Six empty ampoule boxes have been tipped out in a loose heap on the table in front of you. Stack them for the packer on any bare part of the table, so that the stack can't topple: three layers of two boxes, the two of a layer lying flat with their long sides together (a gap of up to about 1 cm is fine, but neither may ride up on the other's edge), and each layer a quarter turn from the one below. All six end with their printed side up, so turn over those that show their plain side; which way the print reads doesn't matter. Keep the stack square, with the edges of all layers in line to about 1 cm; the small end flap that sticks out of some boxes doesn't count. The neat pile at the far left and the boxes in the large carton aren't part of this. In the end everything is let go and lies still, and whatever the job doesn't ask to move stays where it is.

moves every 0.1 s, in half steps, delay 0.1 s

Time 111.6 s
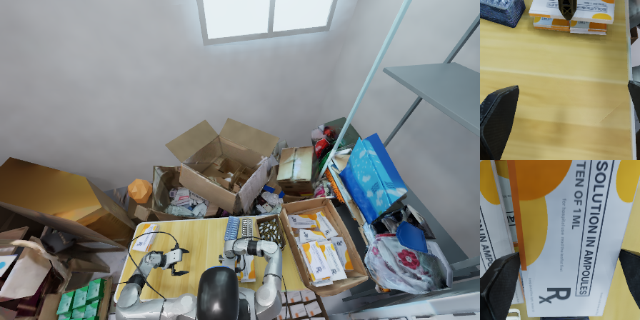C548 R479768315492599491400492500076e526710311 L432743310574567511515499401081e402689265

R499506506510494492490 L484500509499496506500
R501506506510494492490 L484500509498498508500
R501508504510494492490 L484500509500498508500
R501506504510494492490e484488507 L484500509500496508500
R499504504507496493490e489488506 L488498508
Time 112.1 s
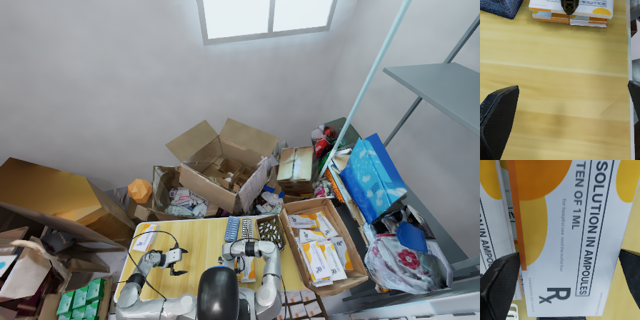C548 R479769315499600498400498494076e524710312 L430744310571570509515498401081e402689266

R501502504 L490496508
L493496507
L494496507
L494496507
L494496507
L494496507
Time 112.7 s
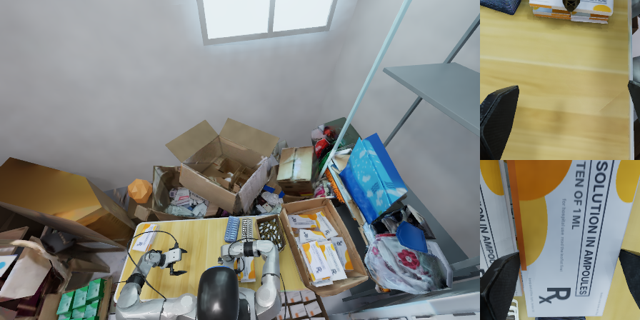C548 R480770316500600499400500493076e523709312 L429744310570571510516498401081e402689266

L495496505
L497498504
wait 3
R498506498500500502490
R499514496
R499520494499498504490
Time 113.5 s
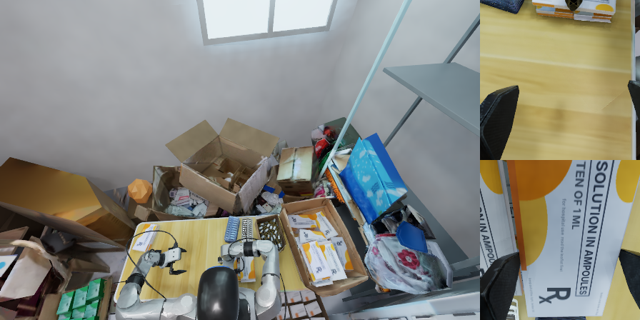C548 R479770316499600499400499493076e523709312 L429744311569571511517499401081e402689265

R504524493
R505526495
R505528497
R505524497
R504518499
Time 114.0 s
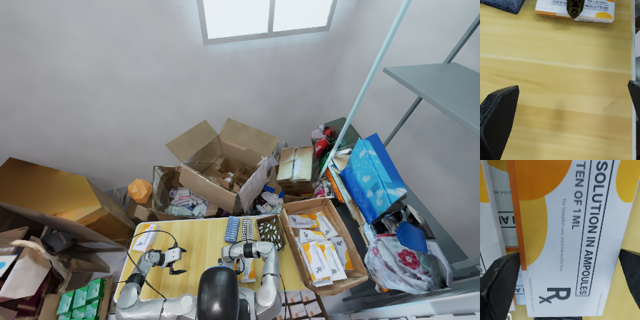C548 R479774315498600499400498493075e522711311 L429744311570571511517499401081e402689265

R505512497500498500514
R505508497498498500507
R505506497498498500505
R507506497
R505504497
